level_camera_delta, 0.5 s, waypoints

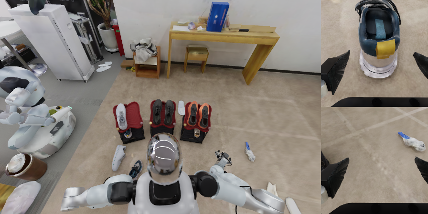R 590 1228 465, 58 47 66, 75 0 -66, 93. L -299 1477 315, 32 71 63, 89 0 -45, 93. Camera 1557, 0 77 64, 100 0 0

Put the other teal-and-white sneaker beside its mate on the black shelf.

R500500500500500500501 L511530529500500500501
